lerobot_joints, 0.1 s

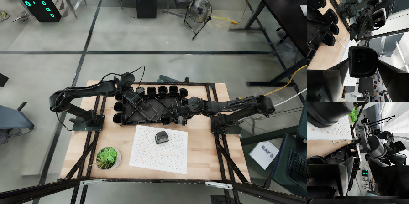R joints -1 75 46 10 -2 -77, 5 -41 245, -3 95 -32, 23 32 92, 36. L joints 25 81 59 -9 56 -50, 13 65 284, -57 -77 -27, -35 -7 93, 61. Camera -257 21 941, 43 1 -90, 2 -100 0
{"right_j1.pos": -1.0, "right_j2.pos": 74.8, "right_j3.pos": 46.2, "right_j4.pos": 10.4, "right_j5.pos": -2.4, "right_j6.pos": -76.9, "right_grip.pos": 45, "left_j1.pos": 24.7, "left_j2.pos": 80.6, "left_j3.pos": 59.0, "left_j4.pos": -9.5, "left_j5.pos": 56.1, "left_j6.pos": -49.8, "left_grip.pos": 77}

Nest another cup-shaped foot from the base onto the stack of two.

{"right_j1.pos": -0.7, "right_j2.pos": 68.0, "right_j3.pos": 38.3, "right_j4.pos": 21.9, "right_j5.pos": -7.1, "right_j6.pos": -89.1, "right_grip.pos": 45, "left_j1.pos": 24.2, "left_j2.pos": 85.3, "left_j3.pos": 54.7, "left_j4.pos": 17.4, "left_j5.pos": 59.3, "left_j6.pos": -70.1, "left_grip.pos": 58}
